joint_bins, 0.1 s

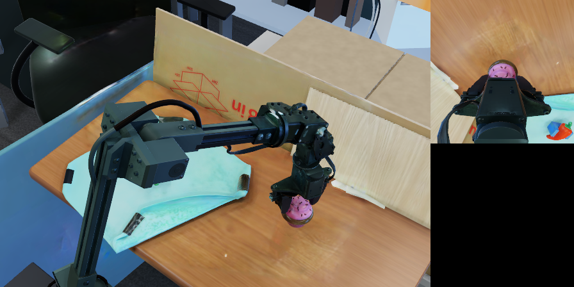R joints -20 18 3 -2 68 99, 334 -121 73, -1 0 -100, -88 48 1, 41. Camera -153 -349 732, 54 44 -71, 63 -78 0

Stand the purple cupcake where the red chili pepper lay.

127 130 129 128 125 127 185
